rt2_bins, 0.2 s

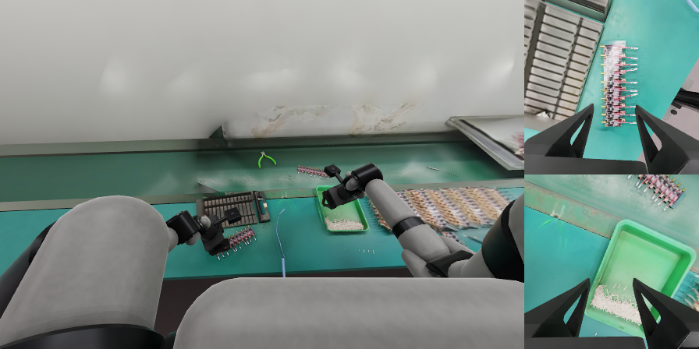R 550 -212 72, 33 18 -93, 42 -91 -3, 67. L 404 184 40, 17 -33 -93, -88 -47 0, 66. Base. Camera 63 59 712, 70 -1 -72, 0 -100 1

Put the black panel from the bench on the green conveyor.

0 129 139 127 131 125 161 63 128 128 128 128 128 128 64 128 128 128
